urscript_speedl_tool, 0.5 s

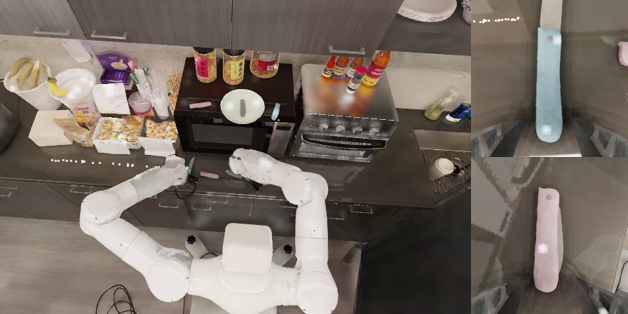R 141 1197 540, 33 94 6, 21 -1 -98, 37. L -206 1204 547, 3 96 26, 99 0 -12, 37. Camera 1216, 2 87 50, 100 -2 0

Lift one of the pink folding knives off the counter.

speedl(in_tool([-0.006, -0.001, 0.019, 0.00, 0.00, 0.00]), a=5) # right
rq_move(127) # right
speedl(in_tool([0.000, 0.000, 0.000, 0.00, 0.00, 0.00]), a=5) # left
rq_move(129) # left
